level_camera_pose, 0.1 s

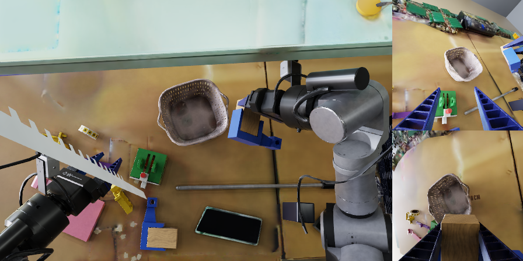R 133 702 235, -42 83 37, 85 50 -15, 54. L -203 673 100, 50 45 74, 84 -45 -30, 59. Camera 924, 0 97 24, 100 0 0
R533675309458583537585550485054 L449668275550545574584455470059

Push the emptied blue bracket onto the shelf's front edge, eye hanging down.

R526673309452579540580557482013 L458669277554543572581449471058
